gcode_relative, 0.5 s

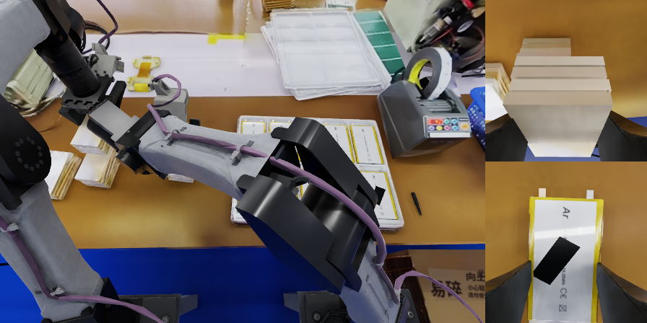R 346 134 54, 69 -10 -71, -13 -99 2, 59. L 380 312 102, -2 -1 -100, -14 -99 1, 56. Camera 54 -1 551, 46 -1 -89, -2 -100 0

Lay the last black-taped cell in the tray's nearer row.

T1 G91 G1 X-33.2 Y-105.8 Z13.6 A-0.8 B0.7 C1.7 S45.1
T2 G91 G1 X0.0 Y0.0 Z0.0 A0.0 B0.0 C0.0 S44.9
